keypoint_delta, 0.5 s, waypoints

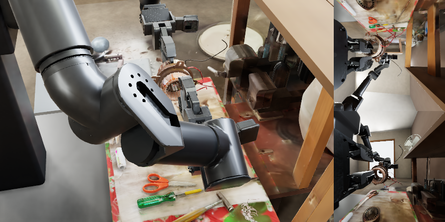R 42 619 755, -20 0 98, 0 100 0, 34. L 13 629 878, 20 4 -98, 1 -100 -4, 12. Camera 923, 0 68 73, 100 0 0

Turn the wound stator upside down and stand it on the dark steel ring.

R500500500500505499500496499 L504491497500504500501479498
